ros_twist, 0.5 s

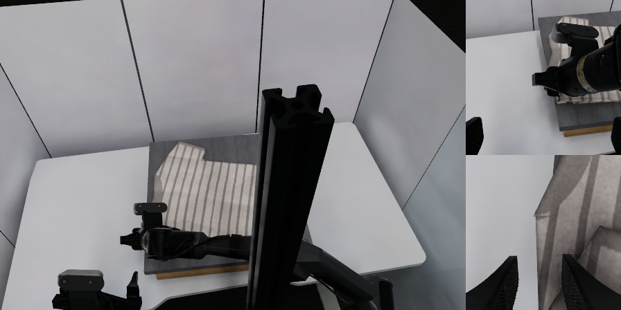R 292 217 127, 57 28 -77, 6 -95 -30, 32. L 111 269 285, 87 -16 -46, -19 -98 -2, 99. Camera -258 74 1049, 65 -11 -75, -17 -99 0

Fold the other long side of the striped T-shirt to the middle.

right_twist: {linear: {x: -0.018, y: -0.040, z: 0.062}, angular: {x: -0.21, y: 0.00, z: 0.37}}
right_gripper: {position: 0.039}
left_twist: {linear: {x: 0.000, y: 0.000, z: 0.000}, angular: {x: 0.00, y: 0.00, z: 0.00}}
left_gripper: {position: 0.099}
